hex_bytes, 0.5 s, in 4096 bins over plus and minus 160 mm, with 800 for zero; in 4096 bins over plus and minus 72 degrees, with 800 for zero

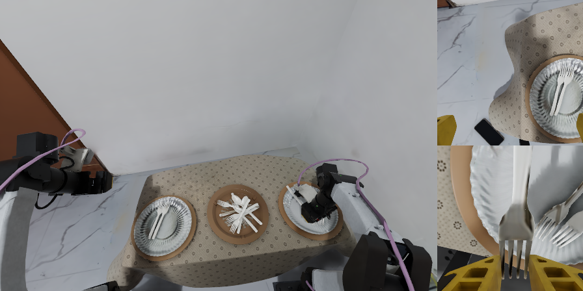R 337 700 289, 1 100 4, 90 -3 43, 20. L -403 492 305, -4 88 46, 100 1 8, 94. Camera 795, -1 73 69, 100 2 0

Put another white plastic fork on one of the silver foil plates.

726A119977F5813A0ED3C800800800800800800000
